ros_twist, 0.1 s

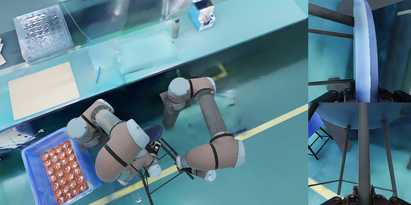R -380 -173 436, 48 45 -76, 44 -87 -23, 22. L -179 -18 565, 59 -9 -80, 81 14 57, 33. Camera -340 4 1962, 30 -13 -95, -40 -92 0

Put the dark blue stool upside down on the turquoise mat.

right_twist: {linear: {x: -0.015, y: -0.001, z: 0.043}, angular: {x: -0.03, y: 0.16, z: -0.01}}
right_gripper: {position: 0.000}
left_twist: {linear: {x: 0.009, y: -0.002, z: 0.002}, angular: {x: -0.03, y: 0.17, z: 0.00}}
left_gripper: {position: 0.000}
